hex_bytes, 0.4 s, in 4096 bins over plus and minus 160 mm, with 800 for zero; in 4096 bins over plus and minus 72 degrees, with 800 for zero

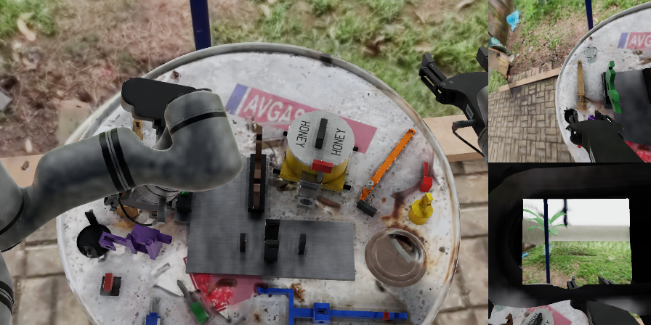R 273 592 501, -12 25 96, 99 -2 13, 66. L -157 769 381, -36 91 21, 93 38 -2, 51. Camera 846, 0 86 51, 100 0 0

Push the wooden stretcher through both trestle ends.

80080080080080080000087280EA05800800800334
